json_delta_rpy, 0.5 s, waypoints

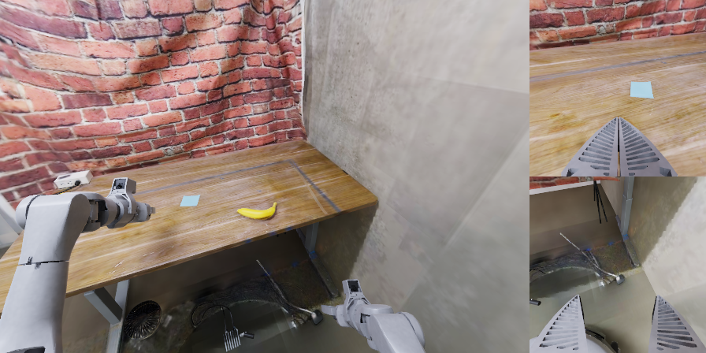R 439 -232 -212, 50 -1 -86, 1 -100 2, 119. L 627 456 111, 73 8 -68, 11 -99 0, 0. Base. Camera 49 23 643, 83 2 -56, 1 -100 -3

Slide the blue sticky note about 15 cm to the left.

{"right": {"position": {"x": 0.2, "y": 0.0, "z": 0.0}, "grip": 1.00}, "left": {"position": {"x": 139.8, "y": -64.7, "z": -75.8}, "rotation": {"roll": -1.4, "pitch": -3.6, "yaw": -6.1}}, "base": {"forward": 2.0, "left": 0.1, "turn_left": -0.1}}
